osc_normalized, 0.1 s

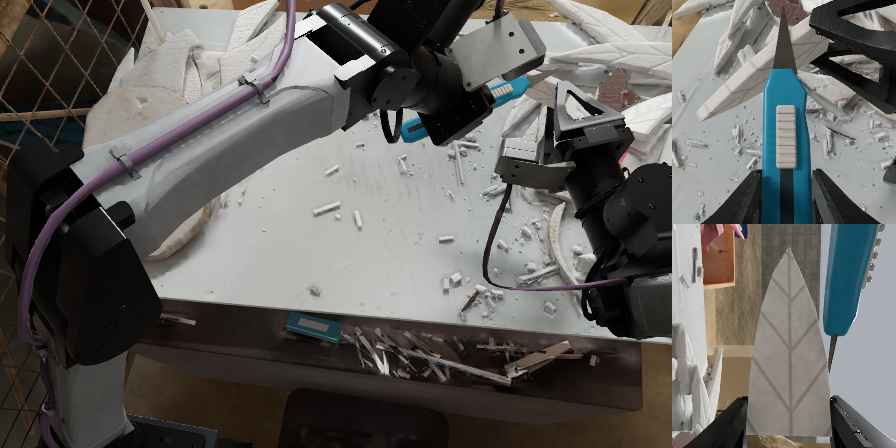R 458 -149 157, 94 35 -3, 2 1 100, 39. L 430 -50 187, 40 -50 -77, -84 -53 -10, 24. Camera 58 -2 714, 36 14 -92, 17 -98 -9

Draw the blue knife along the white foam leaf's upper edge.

[-0.001, 0.000, -0.002, 0.000, 0.000, 0.000, 0.27, -0.023, 0.039, 0.045, 0.000, 0.000, 0.018, 1.00]
